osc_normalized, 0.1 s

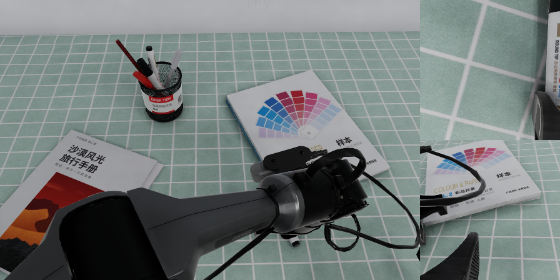R 161 -290 133, 92 11 -37, 8 -99 -10, 100. L 266 -102 15, 26 3 -97, 26 -97 4, 14. Camera 17 39 569, 61 -2 -79, -4 -100 0

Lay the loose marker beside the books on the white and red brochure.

[0.000, 0.000, 0.000, 0.000, 0.000, 0.000, -1.00, -0.011, -0.004, 0.027, 0.006, 0.002, -0.003, 1.00]
